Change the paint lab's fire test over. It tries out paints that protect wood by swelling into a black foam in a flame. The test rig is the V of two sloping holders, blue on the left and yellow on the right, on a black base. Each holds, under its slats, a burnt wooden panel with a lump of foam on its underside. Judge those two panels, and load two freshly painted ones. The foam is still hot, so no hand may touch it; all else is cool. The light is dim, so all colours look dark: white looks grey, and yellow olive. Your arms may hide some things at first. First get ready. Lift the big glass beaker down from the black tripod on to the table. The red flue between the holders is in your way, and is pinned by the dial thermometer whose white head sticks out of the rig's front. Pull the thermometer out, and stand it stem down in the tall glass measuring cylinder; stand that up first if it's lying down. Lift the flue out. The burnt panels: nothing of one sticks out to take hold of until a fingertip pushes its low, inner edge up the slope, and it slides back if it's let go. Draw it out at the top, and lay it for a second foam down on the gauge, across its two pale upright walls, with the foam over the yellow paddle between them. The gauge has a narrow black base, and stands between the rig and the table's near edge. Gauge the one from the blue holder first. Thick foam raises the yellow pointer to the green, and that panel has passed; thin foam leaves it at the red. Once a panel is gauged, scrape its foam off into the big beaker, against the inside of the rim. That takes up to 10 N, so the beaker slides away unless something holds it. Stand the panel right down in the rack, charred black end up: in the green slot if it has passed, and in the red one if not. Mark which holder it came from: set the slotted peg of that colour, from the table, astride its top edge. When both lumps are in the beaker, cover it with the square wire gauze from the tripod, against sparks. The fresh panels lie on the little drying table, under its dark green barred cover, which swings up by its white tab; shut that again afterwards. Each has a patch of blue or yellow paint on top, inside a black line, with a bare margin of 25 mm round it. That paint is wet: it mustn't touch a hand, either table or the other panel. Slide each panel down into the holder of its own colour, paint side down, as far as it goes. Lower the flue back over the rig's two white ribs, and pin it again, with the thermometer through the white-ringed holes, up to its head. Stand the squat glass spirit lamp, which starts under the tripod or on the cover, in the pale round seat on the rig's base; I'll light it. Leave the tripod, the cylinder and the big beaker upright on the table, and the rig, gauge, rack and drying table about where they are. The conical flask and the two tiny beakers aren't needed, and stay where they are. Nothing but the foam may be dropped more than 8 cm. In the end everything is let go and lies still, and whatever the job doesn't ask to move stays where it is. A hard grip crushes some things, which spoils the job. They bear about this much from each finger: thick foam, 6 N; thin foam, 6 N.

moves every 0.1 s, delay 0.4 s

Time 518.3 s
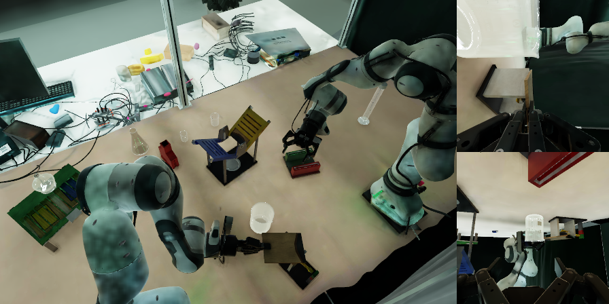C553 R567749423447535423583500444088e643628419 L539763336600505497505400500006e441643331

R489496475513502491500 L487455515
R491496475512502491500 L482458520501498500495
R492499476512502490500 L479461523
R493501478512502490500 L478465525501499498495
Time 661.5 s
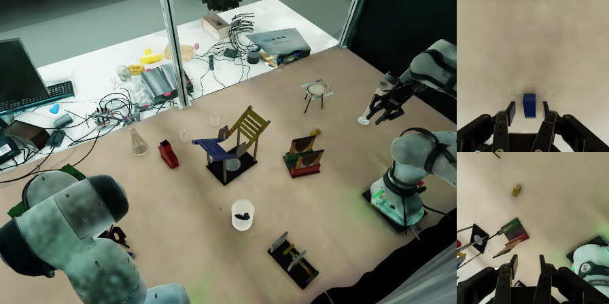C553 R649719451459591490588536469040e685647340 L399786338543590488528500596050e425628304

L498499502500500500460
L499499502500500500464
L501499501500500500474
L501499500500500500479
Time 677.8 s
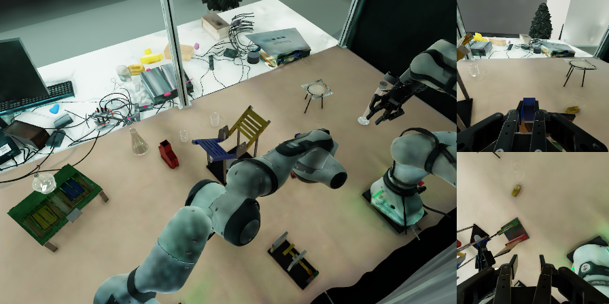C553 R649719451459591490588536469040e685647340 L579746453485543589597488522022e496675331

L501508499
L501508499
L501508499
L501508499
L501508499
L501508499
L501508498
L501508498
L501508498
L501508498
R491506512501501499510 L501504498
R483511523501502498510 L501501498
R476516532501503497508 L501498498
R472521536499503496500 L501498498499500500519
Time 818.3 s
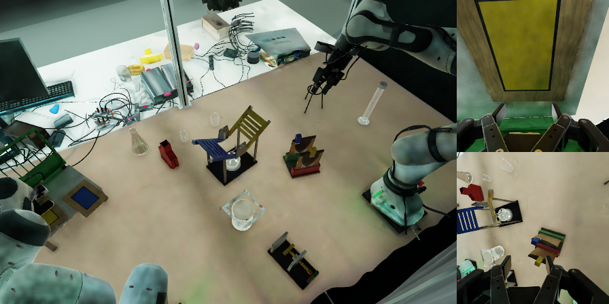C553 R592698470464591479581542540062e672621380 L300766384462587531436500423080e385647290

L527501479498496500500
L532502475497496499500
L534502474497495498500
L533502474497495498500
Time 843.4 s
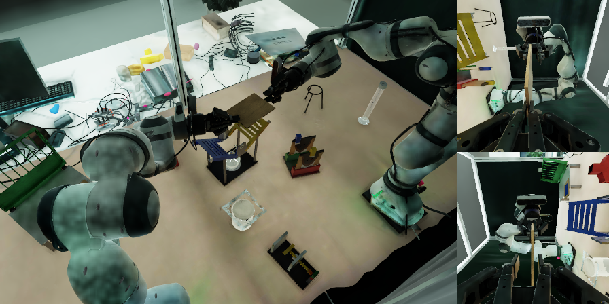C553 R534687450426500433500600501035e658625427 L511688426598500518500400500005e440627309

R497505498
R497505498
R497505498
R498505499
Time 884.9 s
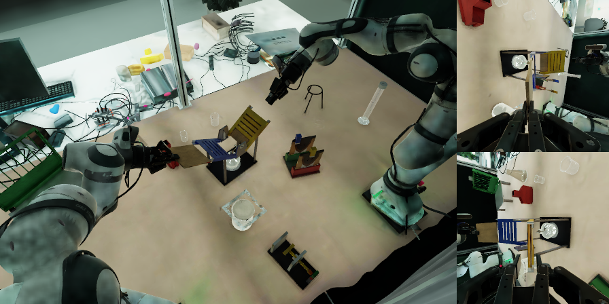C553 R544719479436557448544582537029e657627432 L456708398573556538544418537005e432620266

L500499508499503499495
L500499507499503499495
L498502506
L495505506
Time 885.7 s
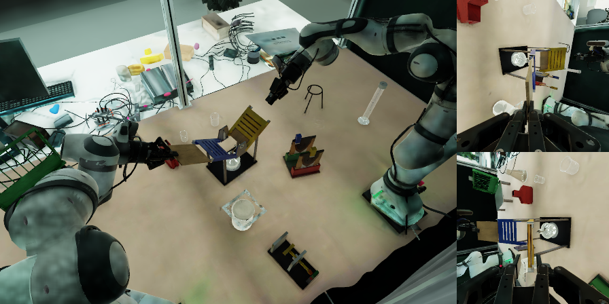C553 R544719479436557448544582537029e657627432 L454708401577556532544418537005e434619274

L501502506
L503503507
L504504508
L506505509
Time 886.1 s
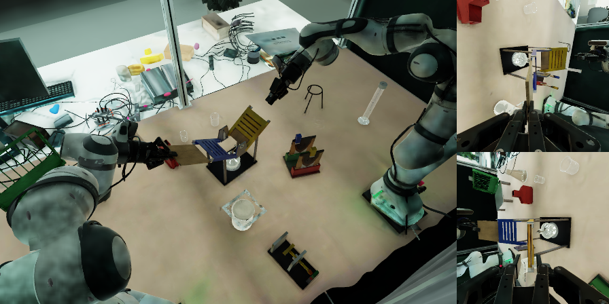C553 R544719479436557448544582537029e657627432 L454709402577556531544418537005e434619276

L509507510
L511507509
L511507507
L511507505
L512507504
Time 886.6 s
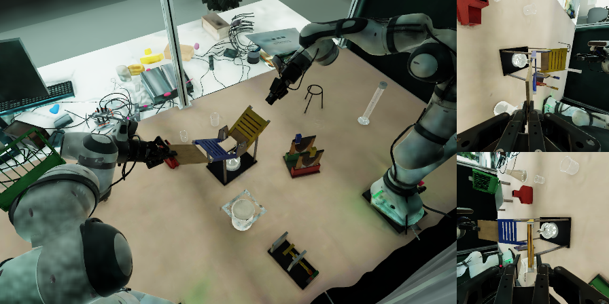C553 R544719479436557448544582537029e657627432 L453709403577556531545418537005e434619277

L512507504
L512507504
L512507503
L512507503
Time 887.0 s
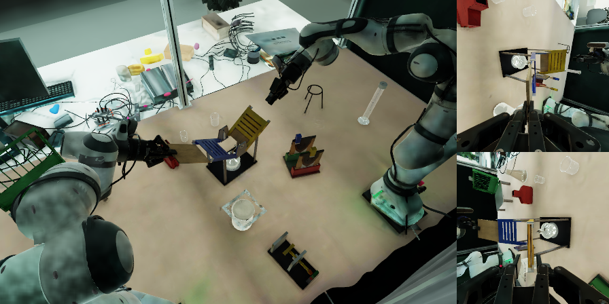C553 R544719479436557448544582537029e657627432 L453709404577556532544418536005e434619278

L512507503
L512507503
L512507503
L512507503
L512507503
L512507503
L507504498
L502501493
L502501493
L502501493
L499497491
L496492488
L492489487
L489484487
L491484489
L494487491
L502473489503493502495
L508459486506486505495
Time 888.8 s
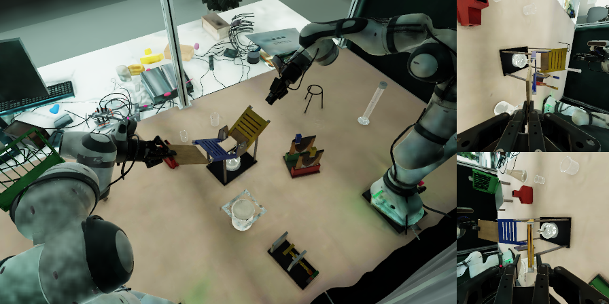C553 R544719479436557448544582537029e657627432 L452709403577556530545418536005e434619278

L509463486506487505495
L508471483505491503495
L502485483502494501495
L497497488500496501495
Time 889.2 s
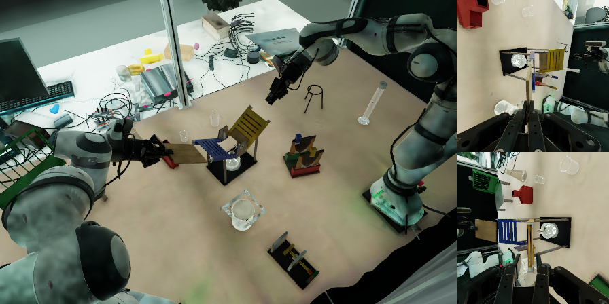C553 R544719479436557448544582537029e657627432 L451705402576556533545418536005e434620274

L497502492499497502495
L498502495499497502495
L499500497
L500498497
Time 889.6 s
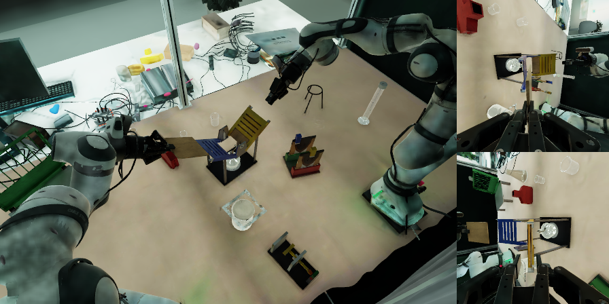C553 R544719479436557448544582537029e657627432 L453696400573555541544417534005e432620261

L499498498
L499499499
hold
L500500500
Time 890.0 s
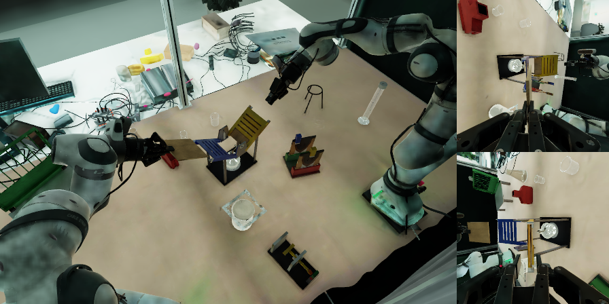C553 R544719479436557448544582537029e657627432 L453697399571557542544418536005e433621259

hold
hold
L500507501502498501495
L500512501503497501495
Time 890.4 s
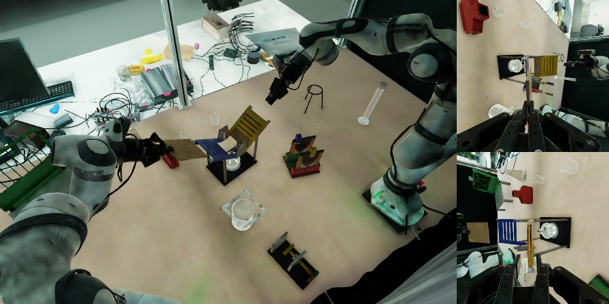C553 R544719479436557448544582537029e657627432 L453696398571557543544418536005e433621258

L501514501503496501495
L502509501504498500495
L503507501504498499495
L502505502505498499495
L502506502505497499495
L503507502505497499495
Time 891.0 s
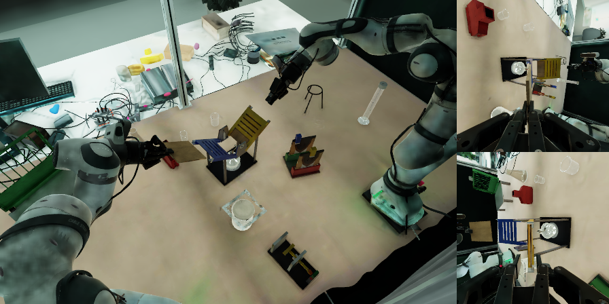C553 R544719479436557448544582537029e657627432 L452700398568558545545419538005e433621258

L504507502505498499495
L504504502505499499495
L504501502504499499495
L504498503504500499495
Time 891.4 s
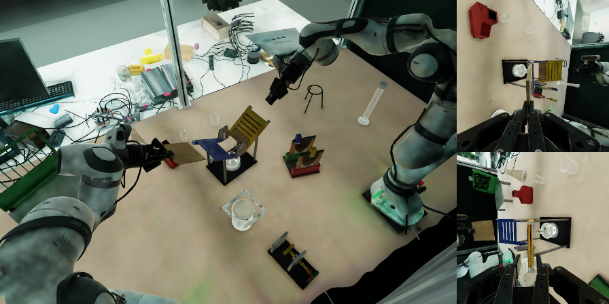C553 R544719479436557448544582537029e657627432 L451703398566558548544418538005e433621257

L504497503503500499495
L504496503503500499495
L504497503503500499495
L504498502
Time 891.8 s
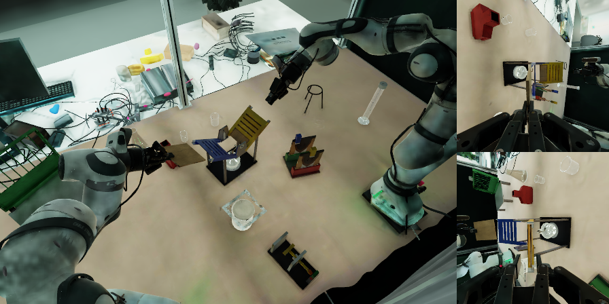C553 R544719479436557448544582537029e657627432 L451705398565557550543418537005e433621257

L502499501
hold
hold
hold
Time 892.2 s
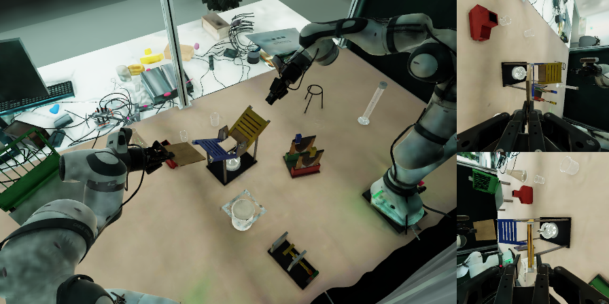C553 R544719479436557448544582537029e657627432 L452704398565556551543417536005e433621256

hold
L502502502
L504505504
L507507506
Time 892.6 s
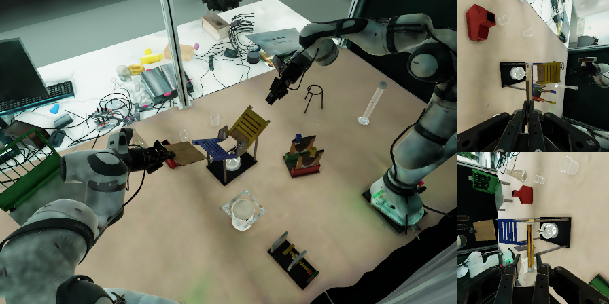C553 R544719479436557448544582537029e657627432 L453704398565555552543417535005e432621256

L507510508
L505509507
L502509506
L503507501
L506506495
L505505496
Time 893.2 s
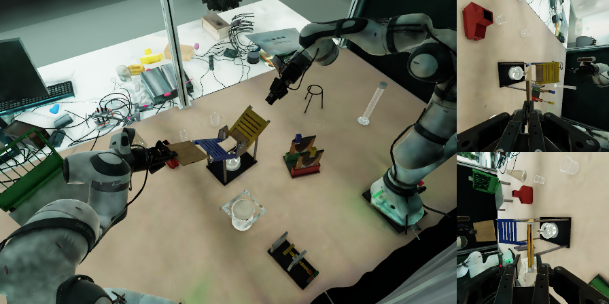C553 R544719479436557448544582537029e657627432 L455705399566554552542416534005e432621257

L505503496
L502501501499502500495
L500501504498504499495
L499501506497505498495
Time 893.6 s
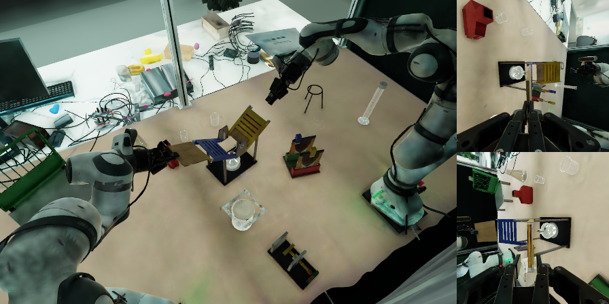C553 R544719479436557448544582537029e657627432 L456706399566555552542416535005e432621257

L498502509496507497495
L497503511496508497495
L496504513495509498495
L495506514495509499495
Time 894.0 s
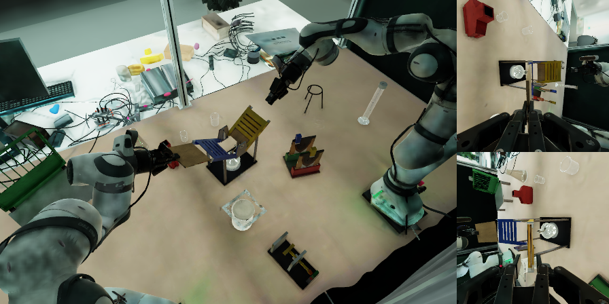C553 R544719479436557448544582537029e657627432 L456707398566555552542416535005e432621258

L495507514494509499495
L496507511495507500495
L496507509496505501495
L497506506496504501495
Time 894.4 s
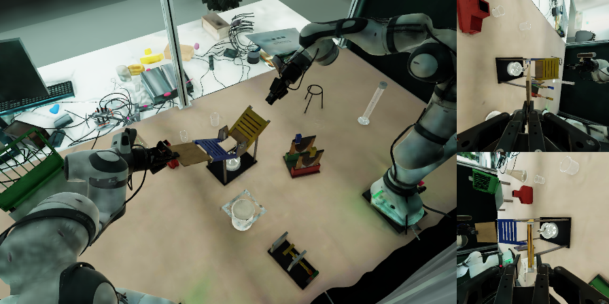C553 R544719479436557448544582537029e657627432 L456706400571552548540415534005e432620261

L498505504497504501495
L496508504497504501495
L493510504497504502495
L493510504497503502495
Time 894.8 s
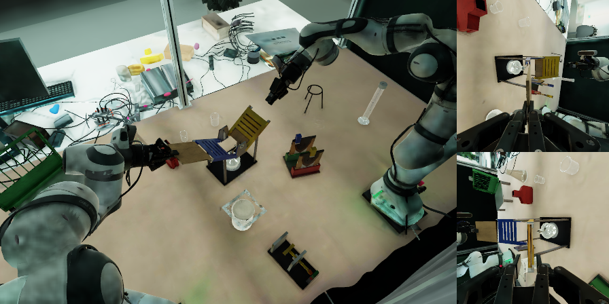C553 R544719479436557448544582537029e657627432 L455706402573552544540415534005e433620267

L495508503498502501495
L497505502498502501495
L498503501
L500503503
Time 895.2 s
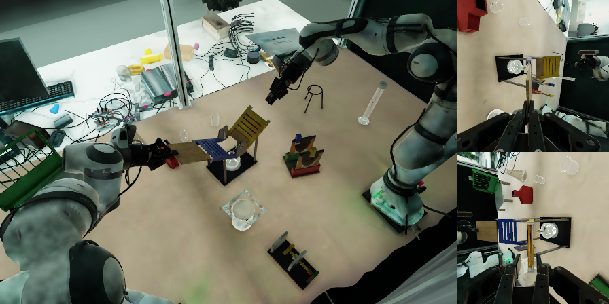C553 R544719479436557448544582537029e657627432 L454707402574553543541415534005e433620269

L502505504
L503505505
L505507506
L506508507
L506508508
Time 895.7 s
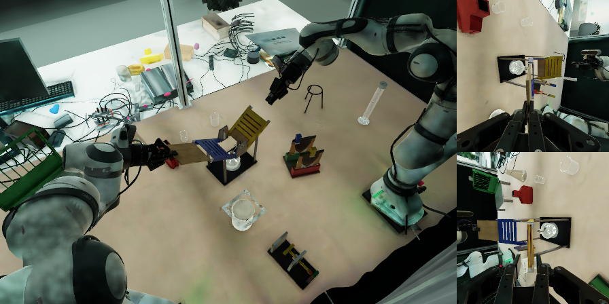C553 R544719479436557448544582537029e657627432 L454709403573554542542416535005e433619270

L505507507
L505506505
L504504504
L503503503
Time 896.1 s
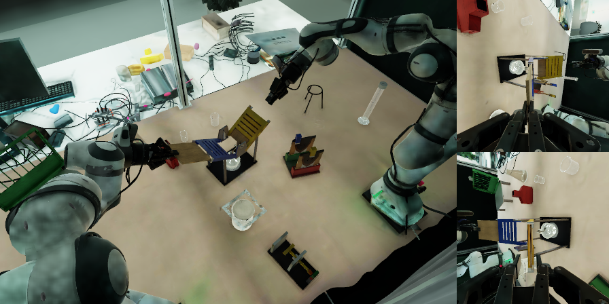C553 R544719479436557448544582537029e657627432 L454709404573554541542416535005e434619272

L503503503
L503503503
L502503503
L502502502
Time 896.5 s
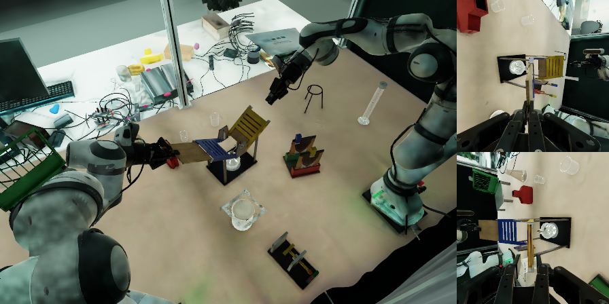C553 R544719479436557448544582537029e657627432 L455710405573554541543417535005e434619273

hold
hold
hold
L498498499
L498498499
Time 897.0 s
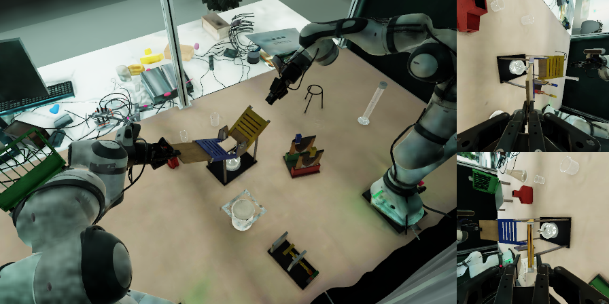C553 R544719479436557448544582537029e657627432 L456711405574555540543417535005e434619275

L498498499
L499498499
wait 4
L506504504
L512509509
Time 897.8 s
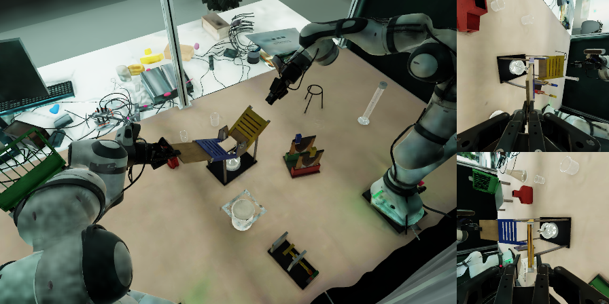C553 R544719479436557448544582537029e657627432 L456711405574554540542417535005e435619275

L517514514
L520519518
L522522521
L522523523
L522523523
L521523523
L519522522
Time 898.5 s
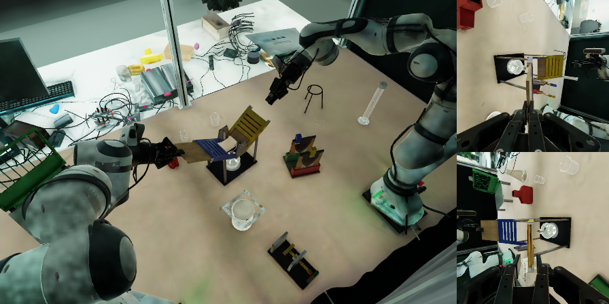C553 R544719479436557448544582537029e657627432 L460713407575553540541416535006e436619278

L517520520
L515518518
L510513514
L508512512
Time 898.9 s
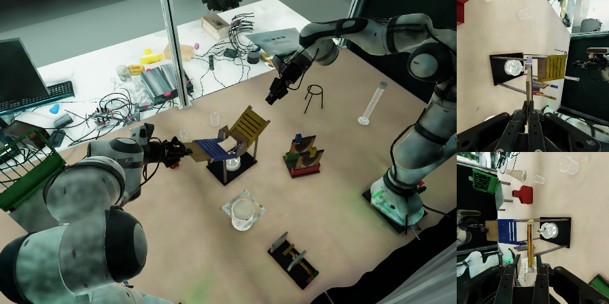C553 R544719479436557448544582537029e657627432 L466718412575553539541416535006e439620286

L507510511
L507510511
L507510511
L507510511
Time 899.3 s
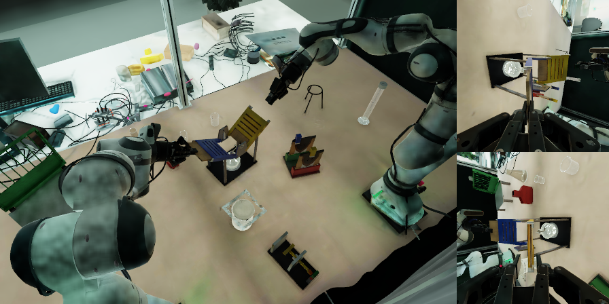C553 R544719479436557448544582537029e657627432 L470722416575553539541416535006e441621291

L507510511
L505508509
L503506508
L502505506
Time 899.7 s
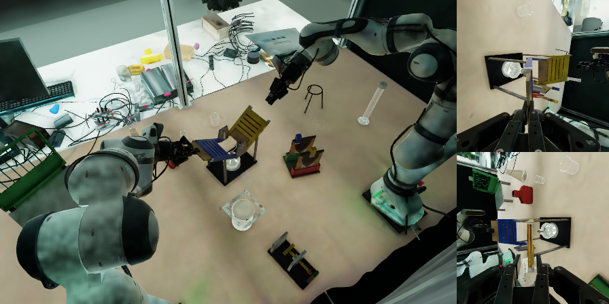C553 R544719479436557448544582537029e657627432 L472724417575553539541416535006e442621294

L501504505
L501504505
L501504505
L500504505
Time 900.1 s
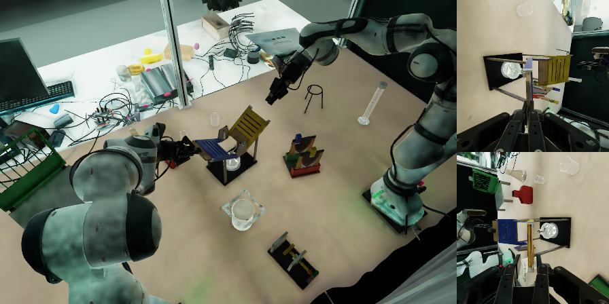C553 R544719479436557448544582537029e657627432 L473725418575553539541416535006e443622295

L499503504
L498502503
L498501502
L497500501
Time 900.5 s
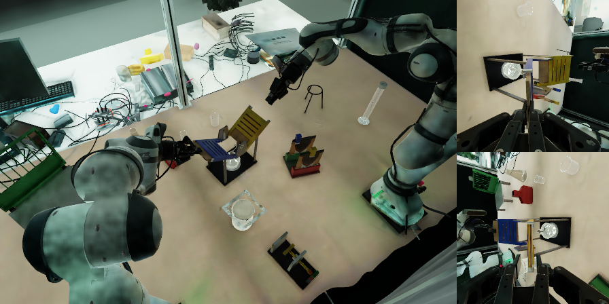C553 R544719479436557448544582537029e657627432 L474725419575554539542416535006e443622295

L497500501
L497500501
L498500501
L498500500
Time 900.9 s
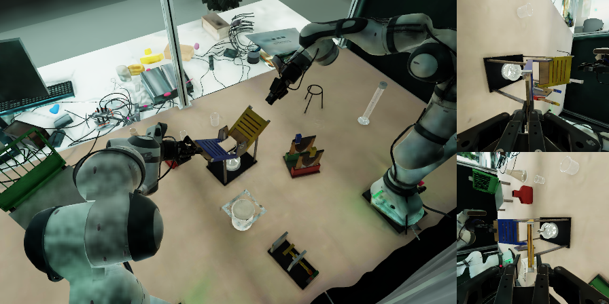C553 R544719479436557448544582537029e657627432 L474726420574554540542416535006e443622296

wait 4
L499500500500500500525
L499500500500500500525
L499500500500500500523
L503501497500501499513
L505502496
L505501496
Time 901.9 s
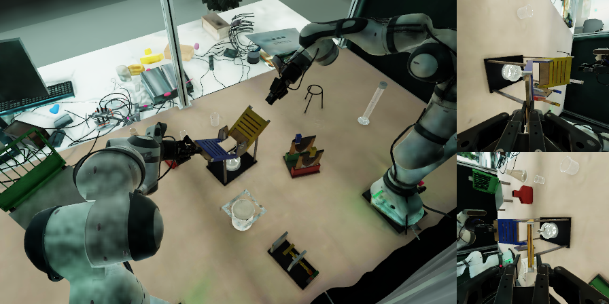C553 R544719479436557448544582537029e657627432 L473726420573554541543417535012e443622296

L505501496
L505499497
L504499497
L503499497
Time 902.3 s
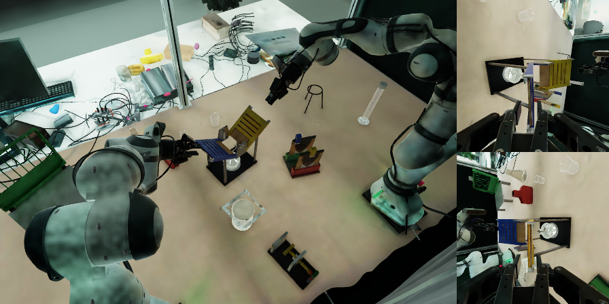C553 R544719479436557448544582537029e657627432 L472726421573555541543417535031e443622296

L501499497
L500500498
L500500498
hold
